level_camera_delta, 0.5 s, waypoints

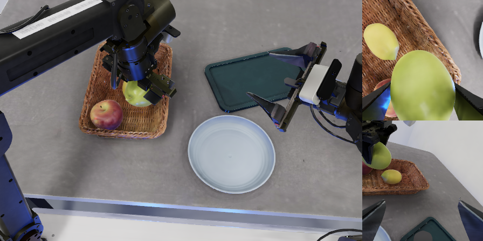R 162 497 420, -79 22 58, 48 -38 79, 85. L -76 564 436, 4 98 18, 78 8 -62, 65. Camera 712, 1 84 54, 100 -1 0

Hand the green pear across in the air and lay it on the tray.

R466510532542465491500 L555485529487516459482
